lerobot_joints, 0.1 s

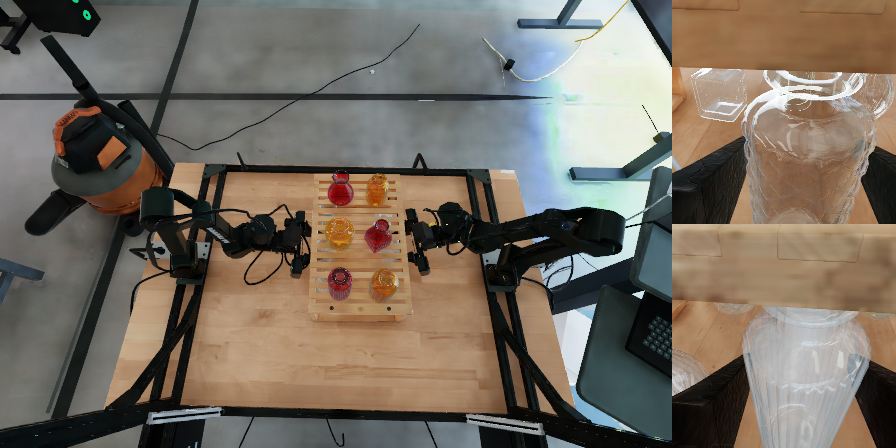R joints -24 80 13 41 -30 -12, 58 -132 91, -12 93 -35, 99 12 -1, 54. L joints 14 104 20 71 12 3, 55 64 93, 1 -98 -22, -100 -2 0, 56. Camera -255 21 927, 42 1 -91, 2 -100 0
{"right_j1.pos": -24.5, "right_j2.pos": 80.1, "right_j3.pos": 12.9, "right_j4.pos": 41.3, "right_j5.pos": -30.4, "right_j6.pos": -11.9, "right_grip.pos": 68, "left_j1.pos": 14.5, "left_j2.pos": 103.7, "left_j3.pos": 19.6, "left_j4.pos": 70.9, "left_j5.pos": 11.9, "left_j6.pos": 2.5, "left_grip.pos": 71}

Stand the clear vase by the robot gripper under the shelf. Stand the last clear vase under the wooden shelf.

{"right_j1.pos": -24.2, "right_j2.pos": 82.1, "right_j3.pos": 12.9, "right_j4.pos": 44.1, "right_j5.pos": -30.4, "right_j6.pos": -11.0, "right_grip.pos": 49, "left_j1.pos": 14.5, "left_j2.pos": 104.4, "left_j3.pos": 20.2, "left_j4.pos": 71.1, "left_j5.pos": 12.1, "left_j6.pos": 2.2, "left_grip.pos": 52}
